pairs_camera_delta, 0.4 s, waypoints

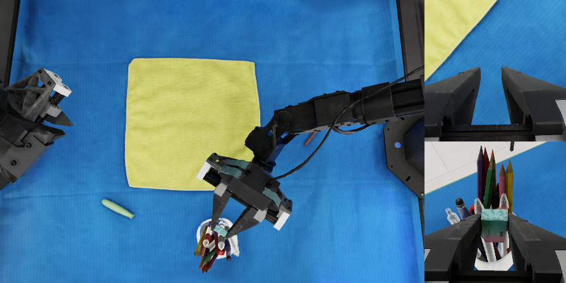R 17 142 618, -48 82 31, -84 -53 8, 20. L -255 -23 640, 36 21 91, -67 74 10, 17. Camera 791, 2 -22 -98

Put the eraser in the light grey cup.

R: position x=+0 y=+4 z=+15 rotation rx=-0.3 ry=+0.4 rz=+0.0 grip=-20 | L: position x=+0 y=+0 z=+0 rotation rx=+0.0 ry=-0.1 rz=+0.0 grip=+1
